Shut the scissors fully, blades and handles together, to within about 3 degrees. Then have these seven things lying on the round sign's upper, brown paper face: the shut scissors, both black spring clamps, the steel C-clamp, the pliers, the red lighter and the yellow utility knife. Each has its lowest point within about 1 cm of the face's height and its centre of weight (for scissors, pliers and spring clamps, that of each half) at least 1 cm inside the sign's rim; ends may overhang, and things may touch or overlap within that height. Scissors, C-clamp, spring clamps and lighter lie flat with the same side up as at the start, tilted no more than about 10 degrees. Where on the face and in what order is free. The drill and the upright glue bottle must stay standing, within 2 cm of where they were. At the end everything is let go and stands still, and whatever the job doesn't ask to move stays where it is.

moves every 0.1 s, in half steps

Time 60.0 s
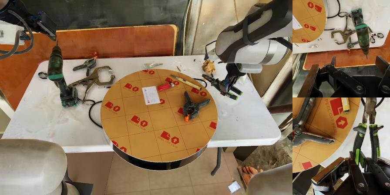C549 R583641383496600500573503569018e584511284 L426576377505587550400501508088e428536226

R408390524500482492490
R415408528500484492490
R426422528500486492490
R438430527500488492490
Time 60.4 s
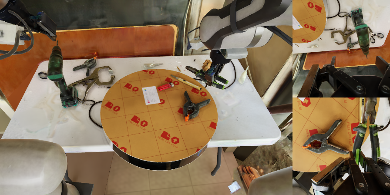C549 R567630385496600500564503577018e582511279 L426576377505587550400501508088e428536226

R467446521500496492490
R466444520500496492490
R460442518501496493490
R446436518501492493490
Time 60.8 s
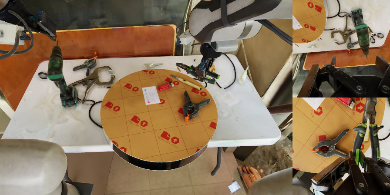C549 R558625386497600499558503581018e580511279 L426576377505587550400501508088e428536226

R461444516501496493490
R457442512501496493490
R455438508501496493490
R445432504501494493490
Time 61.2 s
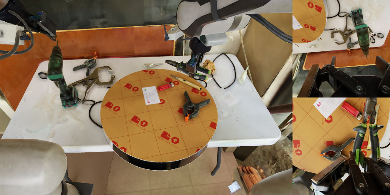C549 R548620386497600499552502586018e579511279 L426576377505587550400501508088e428536226

R462442506503498494490
R459440498503496494490
R458438489503496494490
R448434483501494496490
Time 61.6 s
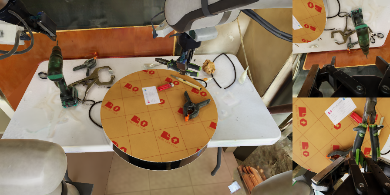C549 R538615384498600499545502589018e578510278 L426576377505587550400501508088e428536226

R463442488
R461468484501498496490
R461496481501498496490
R459514477501498496490
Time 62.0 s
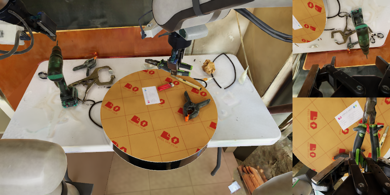C549 R531613380498600499540502592018e578510276 L426576377505587550400501508088e428536226

R468540482
R477562493503502497490
R486580504504504498490
R495560512504506498490
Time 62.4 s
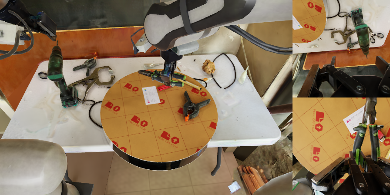C549 R525622374499600498536502593018e576511277 L426576377505587550400501508088e428536226

R498564517504508498490
R498566520504508498490
R498574520504508498490
R501558520503508497490
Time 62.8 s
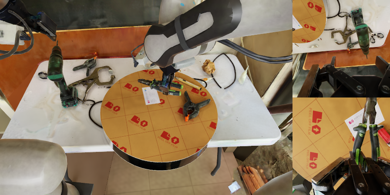C549 R524634374498600498536502593018e575511282 L426576377505587550400501508088e428536226

R502556521503508497490
R504546522504506496490
R504542522504506496490
R505536524505506494490
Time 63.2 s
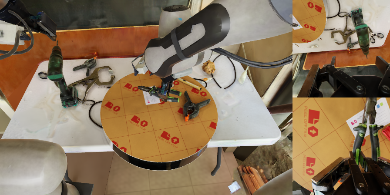C549 R523641373498600497536503593018e573512287 L426576377505587550400501508088e428536226

R505530524505506494490
R507522525507506495490
R508518524507506495490
R508516524507506493490
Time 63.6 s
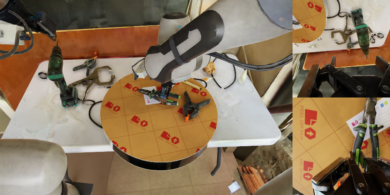C549 R523647373497600497536504593017e572513291 L426576377505587550400501508088e428536226

R510514522507504493490
R508514524505504494490
R508514524507504495490
R508508524507504495490
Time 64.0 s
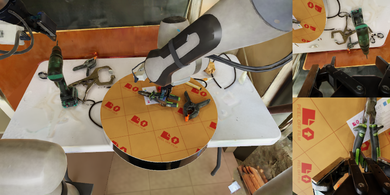C549 R523649373498600497537504593017e571514292 L426576377505587550400501508088e428536226

R508502524505504494490
R510498522505504494490
R508496524505504494490
R508494524505504494490
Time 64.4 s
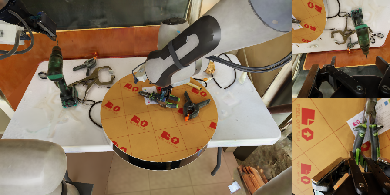C549 R523650373498600497537503593017e571514293 L426576377505587550400501508088e428536226

R508494524505504494490
R507494522505504494490
R505496521504504498490
R502498515
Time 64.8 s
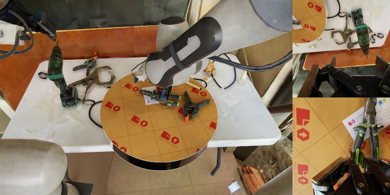C549 R524649375500600500538500592018e571514293 L426576377505587550400501508088e428536226

R502500510
R499502504
hold
hold
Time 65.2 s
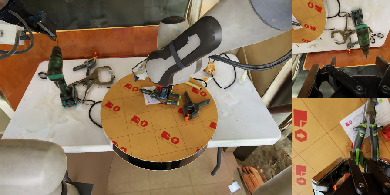C549 R524649377500600500539500592018e571514294 L426576377505587550400501508088e428536226

hold
hold
hold
hold
R503496500500500500514 L508512515497490500500
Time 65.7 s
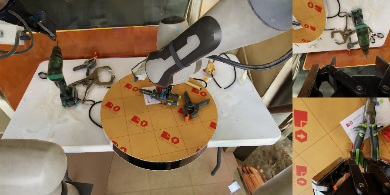C549 R524650376500600500539500592017e571514294 L426576377505587550400501508088e428536226

R503496500500500500513 L516524530497482500500
R503478500500500500513 L525540553494468500494
R503460497 L530556571492458500494
R507456493 L525560571492462500495
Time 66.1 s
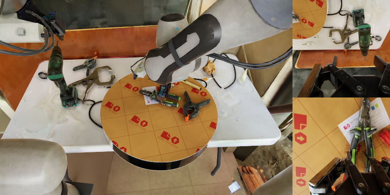C549 R523647379499600501539499592031e571514293 L430580381498587549400501495082e431532230

R522436485497496497500 L519562571490462499500
R534418480497490497500 L515556573491462498500
R543408477496486499500 L516546571493462496500
R560410476496478499500 L516544574493462496493
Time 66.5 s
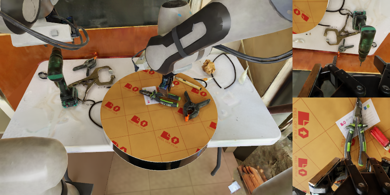C549 R526637380501600502536498593031e573512287 L432589389489589544403500476082e438523242

R572418474494472500500 L516544574494460495493
R581428470494468503500 L514546574494460495493
R585438469493464505500 L509548576494460495500
R586444465493464505500 L507548576493460496500
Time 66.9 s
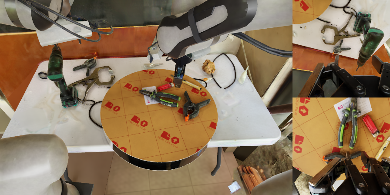C549 R536627381503600503524497597031e577511280 L435594396484591539408501460075e443518253

R584450460493464505500 L504548576493462496500
R583450459495462506500 L501548576494462497493
R581450458495462506500 L498548577494462497493
R580450459495462506500 L498548574496462496493
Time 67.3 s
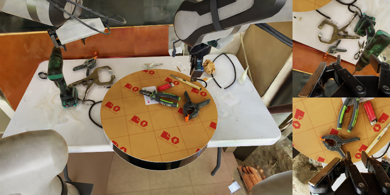C549 R550619381503600502505498600031e580510272 L435602406478592531419501441068e446513270

R580450459495462506500 L495550574496462496500
R582450461495460506500 L494550573494462495500
R582452461495460506500 L494550570494462495500
R582452463496460504500 L492550568494462495493
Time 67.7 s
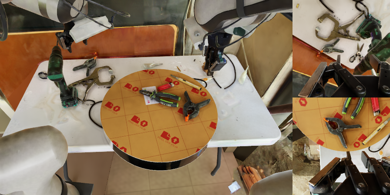C549 R563611380501600502488499599031e583510266 L434609414474593525432501427068e444511285

R582450463496460504500 L491550567494462495493
R581450468496460502500 L491550567495462493493
R579448469496460502500 L488552567495462493500
R579446472496458502500 L485554567495462493500
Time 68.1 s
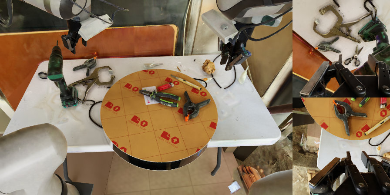C549 R575604378502600502471499596031e586511261 L432615421473595518447501415061e437512299

R577448475494458503500 L485554564495462493500
R577446475496458504500 L483554566497462492493
R578446476496458504500 L483554566497462492493
R577448475496460504500 L479554565497462492493
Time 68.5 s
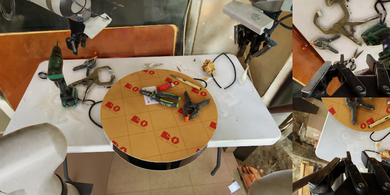C549 R587597378502600501456499590031e588511258 L429622428473596512463501407055e430514310

R568454475496462504500 L472558569497458492500
R557458476497466503500 L467564572497454492500
R536470478496472502500 L475554564497464494500
R514484478494480503500 L478560566497464494492
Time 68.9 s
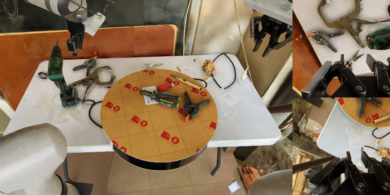C549 R598590377502600502444500583031e589511257 L422630436477597504485500401054e422520324

R500492479494486503500 L478562569498460496492
R495498479496488504500 L483550557500466497493
R495500479496490504500 L478554563500464497500
R495500479496490504500 L475558566501460496500
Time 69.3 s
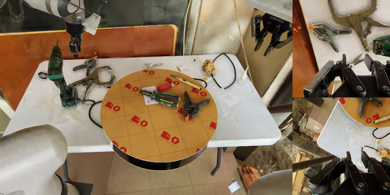C549 R598590377502600501442500582031e589511257 L418637443480598499504500400046e418527334

R495500479496490504500 L479550559500466497500
R495500482497492503500 L478556563500462497493
R494498486499494504500 L478562566500458494493
R492498490 L485552559501464496493
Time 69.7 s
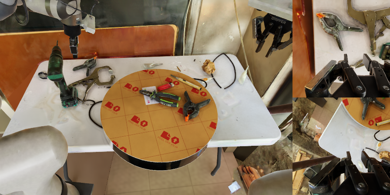C549 R599589375501600500439501580031e589512256 L412644450482598496523500403040e415535342

R491500495 L489560557500466494500
R491504498 L493564553500468494500
R493506499 L497562548501470493500
R493506499 L501558544501474493500
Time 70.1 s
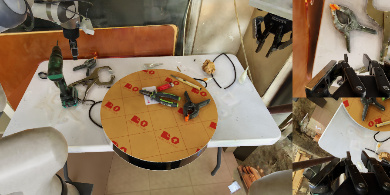C549 R598589375501600500439501579031e590512256 L408651456484599495536501407039e413542348

R494504500 L507542534500482494500
R496502502 L513536525501488496500
L516532518500492497500
L518530513500492497500
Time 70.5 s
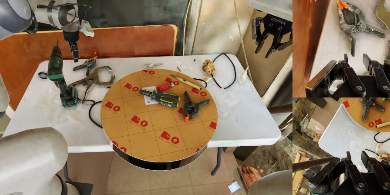C549 R598590374500600499439501579031e590512256 L407657459486599493542500409039e412547351

L518528513500494497500
L518528513501494499500
L516530515503494497500
L516530515503496497500
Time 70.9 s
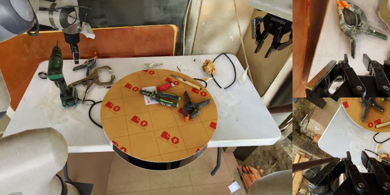C549 R597589374500600499439500579031e590512255 L407660459486599493543499410039e412549352

L516528515
L516522515
L518516516
L518512516
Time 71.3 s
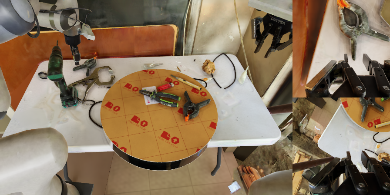C549 R597590375500600500439500579031e590512255 L407662459486599493543499410039e412550353

L518510516
L516510515
L518510513
L515510511
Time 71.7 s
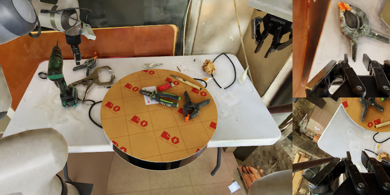C549 R597590375500600500439500579031e590512255 L408662460487599493543500410039e412550353

L512508508
L504506504
hold
hold
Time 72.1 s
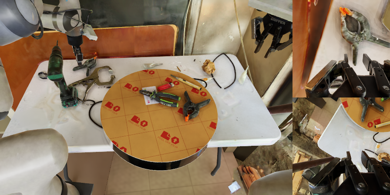C549 R597590375500600500439500579031e590512255 L409663461487599494544500410039e413551354

L497496500
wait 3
L501500496
L501500496
L501500496
L501500496
L501500496
L501500496
L501500496
L501500496
L501500496
L501500496
L498500493500504500500
L495500490500510500500
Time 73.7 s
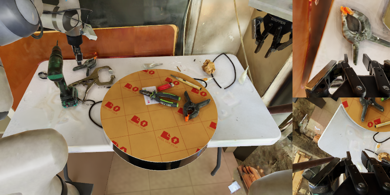C549 R598590375500600500439500579031e590512255 L409663461487599494544500410039e413551354

L497518492500510500500
L495534493500510500500
L493540496500508500500
L492542500501506501500
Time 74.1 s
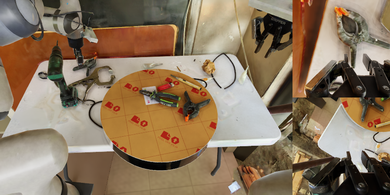C549 R598590375500600500439500579031e590512255 L410667459488599493543499409039e413552355

L487534505
L488526508503506503500
L488514508503506503500
L489506509503506503500
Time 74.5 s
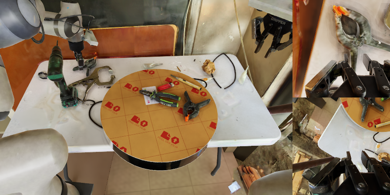C549 R598590375500600500439500579031e590512255 L410671459489599493543498410039e412553355

L489502509503506503500
L489502509502506504500
L488502508502506504500
L489502506502504504500
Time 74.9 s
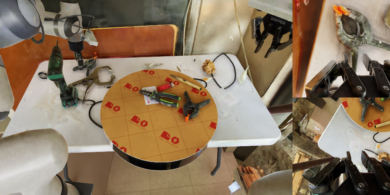C549 R597590375500600500439500579031e590512255 L409671459489599493542498409039e412554355

L492502506
L495502506
L497502503500502503460
L500502503501502501460
